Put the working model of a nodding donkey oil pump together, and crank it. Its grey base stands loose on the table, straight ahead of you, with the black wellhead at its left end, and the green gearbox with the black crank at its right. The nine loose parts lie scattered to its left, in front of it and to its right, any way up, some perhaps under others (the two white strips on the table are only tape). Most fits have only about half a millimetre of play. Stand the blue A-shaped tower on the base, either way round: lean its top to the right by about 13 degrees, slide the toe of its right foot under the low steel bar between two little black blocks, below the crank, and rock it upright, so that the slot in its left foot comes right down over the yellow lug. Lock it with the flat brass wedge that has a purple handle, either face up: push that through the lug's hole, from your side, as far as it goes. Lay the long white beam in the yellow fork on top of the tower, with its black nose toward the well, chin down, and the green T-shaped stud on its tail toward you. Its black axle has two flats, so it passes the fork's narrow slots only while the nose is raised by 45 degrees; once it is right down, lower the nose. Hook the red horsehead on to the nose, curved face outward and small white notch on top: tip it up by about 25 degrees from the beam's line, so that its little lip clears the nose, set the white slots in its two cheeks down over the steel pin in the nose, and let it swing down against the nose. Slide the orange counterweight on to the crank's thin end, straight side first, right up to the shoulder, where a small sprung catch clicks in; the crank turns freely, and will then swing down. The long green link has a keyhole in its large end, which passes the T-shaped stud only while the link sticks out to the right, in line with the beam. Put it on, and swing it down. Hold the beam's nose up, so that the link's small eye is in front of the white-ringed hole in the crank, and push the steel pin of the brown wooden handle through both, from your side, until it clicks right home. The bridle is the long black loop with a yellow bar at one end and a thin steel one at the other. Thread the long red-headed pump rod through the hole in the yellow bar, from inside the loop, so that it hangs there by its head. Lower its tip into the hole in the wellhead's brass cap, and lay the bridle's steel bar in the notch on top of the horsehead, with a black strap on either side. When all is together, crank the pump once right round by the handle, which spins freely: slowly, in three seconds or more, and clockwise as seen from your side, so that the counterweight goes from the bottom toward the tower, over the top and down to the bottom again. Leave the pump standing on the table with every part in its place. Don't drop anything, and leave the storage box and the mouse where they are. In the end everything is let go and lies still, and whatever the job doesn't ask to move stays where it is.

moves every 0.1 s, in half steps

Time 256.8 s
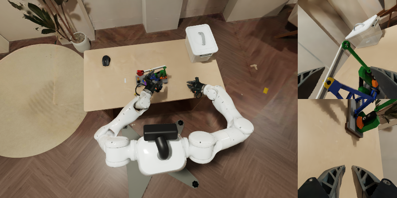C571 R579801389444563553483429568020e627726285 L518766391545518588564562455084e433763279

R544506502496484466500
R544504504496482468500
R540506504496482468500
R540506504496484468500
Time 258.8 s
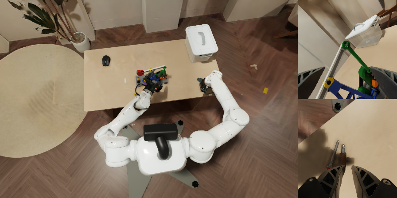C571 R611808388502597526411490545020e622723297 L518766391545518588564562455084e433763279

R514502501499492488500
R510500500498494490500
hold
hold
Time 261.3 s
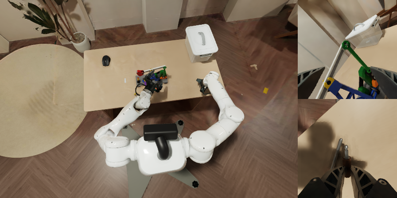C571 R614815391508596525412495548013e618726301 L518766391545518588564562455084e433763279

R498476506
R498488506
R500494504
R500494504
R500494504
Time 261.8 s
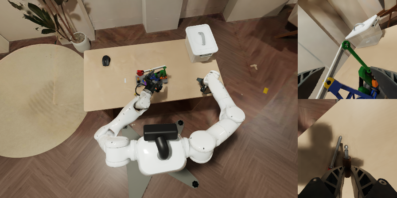C571 R614813391508596526412495547013e618725301 L518766391545518588564562455084e433763279

R500496502
hold
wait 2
R468498500500490500490
R440496499498482498490
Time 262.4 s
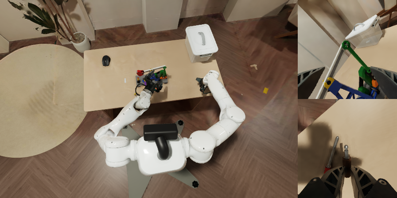C571 R612812392507596526411494546013e618725301 L518766391545518588564562455084e433763279

R434498497498482498490
R432498497500482500490
R430498495500480498490
R434498497498482498490
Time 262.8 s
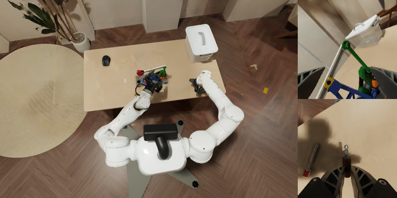C571 R599811391505596527406496534013e617726302 L518766391545518588564562455084e433763279

R432498497498482500490
R430498497500480500490
R434500495500480498490
R438502495498482498490
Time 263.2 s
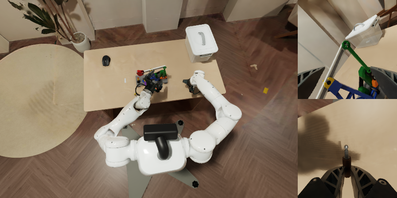C571 R584810391502596526402496520013e615727305 L518766391545518588564562455084e433763279

R444504495498486498490
R450504498500488500490
R462504496500488500490
R478502497500492500490
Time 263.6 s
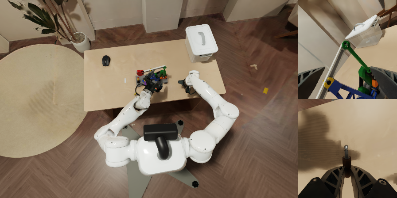C571 R576811390500596526401496512013e613728307 L518766391545518588564562455084e433763279

R488512497
R492520500
R494524498
R496522496
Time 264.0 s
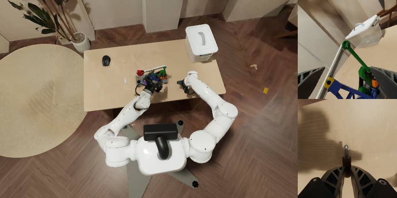C571 R574813390499596527401496511013e611729307 L518766391545518588564562455084e433763279

R498520496
R496522496498498498490e494496508
R496522498e494496510
R498512500
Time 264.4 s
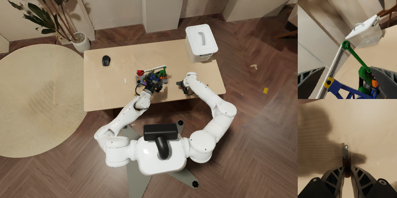C571 R574816390499597526401497510013e611728308 L518766391545518588564562455084e433763279

R500506500
hold
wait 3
R500506498
R500510498
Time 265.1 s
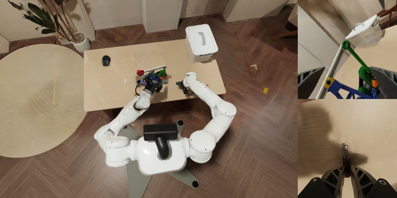C571 R574817390500597526401497510013e610729308 L518766391545518588564562455084e433763279

R500512498
R500514496
R500510498
R500506496
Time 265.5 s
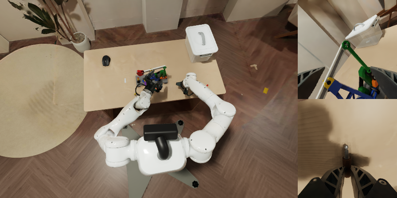C571 R574818390500597526401497510013e610729309 L518766391545518588564562455084e433763279

hold
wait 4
R502500500500500500514
R502500500500500500512
R502500500500500500509
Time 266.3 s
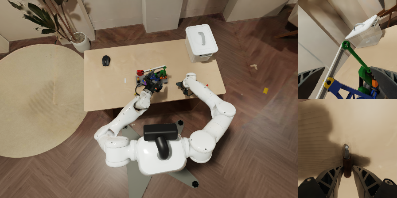C571 R574819390500597526401497510024e610729309 L518766391545518588564562455084e433763279

hold
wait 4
R500480494
R501458488
R496442490
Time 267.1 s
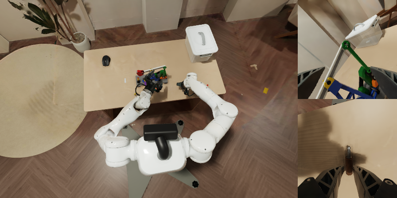C571 R574814388500597525401498510024e612728307 L518766391545518588564562455084e433763279

R494438492
R496462496
R496484504
R496496502
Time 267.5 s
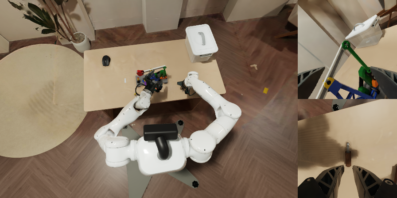C571 R574808387500597526401497510024e614725306 L518766391545518588564562455084e433763279

R496496502
R496496502
R498496502
R498496504
R498498502
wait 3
R520480505498512508500 L506508494508508508500
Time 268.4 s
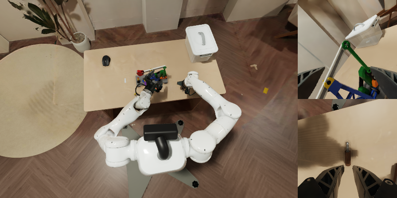C571 R574808387499597525401496511024e615725306 L518766391545517587563563455084e432762279

R544460508497524518500 L513518489513518519500
R547466512500520510500 L506522492509514516500
R546468510500520510500 L508518494511514517500
R546460508497524518500 L514520491515520521500
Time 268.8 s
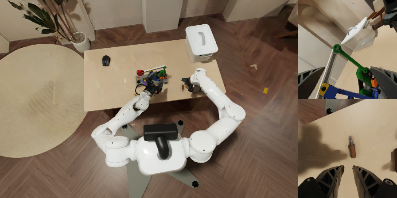C571 R581801388492597524405485526024e618722303 L521769388554515583549574454084e429760281

R548466510500520510500 L506518494509514516500
R544468510500520510500 L506518494509512516500
R546460508497524518500 L514518491515518521500
R550466510500520510500 L508518494509514516500
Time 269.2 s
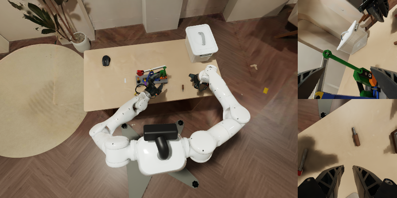C571 R589793390486596524411477540024e621719300 L524773387561516578535583456084e426757283

R546468510498520510500 L506518494511512517500
R548462508495526518500 L512520491517518521500
R548466510499520512500 L508520494509512516500
R546468508500520510500 L508518496511512517492
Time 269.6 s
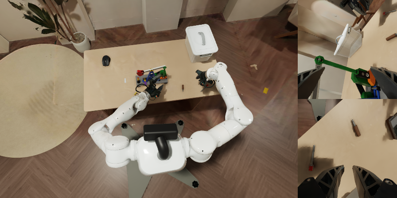C571 R597787391481595525419470551024e623717298 L526776385566517573522589460085e425755285

R548460506497524516500 L514518493517518521491
R548466508500520510500 L508518496511512517495
R546468508499520512500 L510516496511512517493
R548460508497526518500 L518520493515516523493
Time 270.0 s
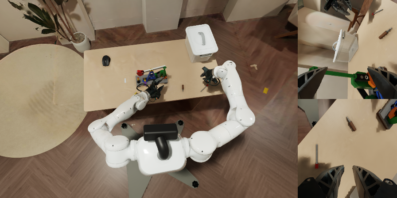C571 R603781392474593526431463562024e624715297 L529778384571518568507595468074e425753287

R546466508498520510500 L512516497511512517500
R522486505500508502500 L516514497511512517492
L524520495517516525493
L534524496519518529487
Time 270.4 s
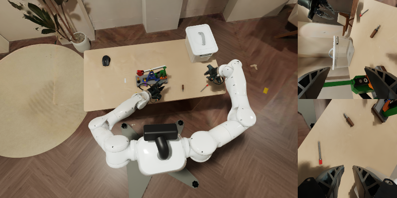C571 R608777393472592528438461568024e624713297 L533783383575523562486597480062e426751292

L536524498517518529491
L538526498515516531486
L540526502514514533490
L544526502514510533486
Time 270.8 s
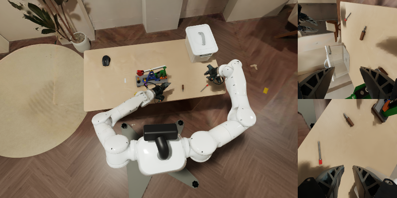C571 R608777393472592528438461568024e624713297 L541789382575534557463593493044e431749299

L546526504514508535491
L546528500512508537492
L544526500512506535500
L542526498512506535500e549498526
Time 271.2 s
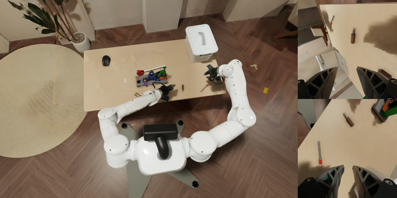C571 R608777393472592528438461568024e624713297 L550795382567548557440580503035e440747306

L542528496512504537500
L542528496512504537500
L542526494512504537500
L536526496512504537500
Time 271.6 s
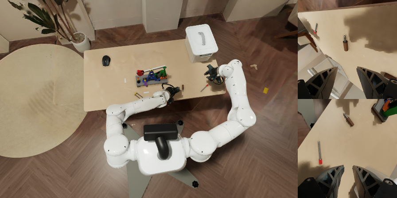C571 R609777393472592528438461568024e624713297 L558800381554559560421560511035e452746311

L536526496510504537500
L536526496510504537500
L536522496510504537500
L520514499507502522500
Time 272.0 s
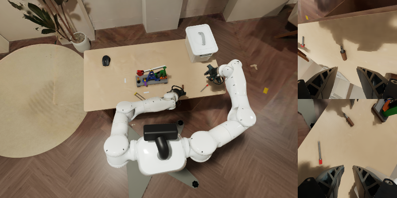C571 R609777393472592528438461568024e624713297 L565805380540567563409539516035e466744315

L518512501507502518500
L514516501507500524500
L524512493505502522500
L512506501503502512500
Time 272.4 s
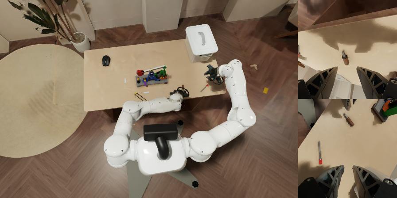C571 R609777393472592528438461568024e624714297 L568808379531569565405526518035e474742315

L508506502503502512500
L508508502503502514500
L514506499503502514500
L510508500503500514500
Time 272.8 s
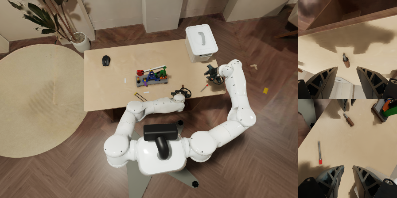C571 R609777393472592528438461568024e624714297 L570809379525571566403516520035e481741314

L512506501503500514500
L510506500504500510500
L502502502504500506500
hold
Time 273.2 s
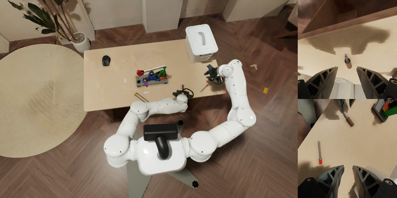C571 R609777393472592528438461568024e624714297 L572810379521571568403510520035e486740313

hold
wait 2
L505516516
L510532533
L506536532
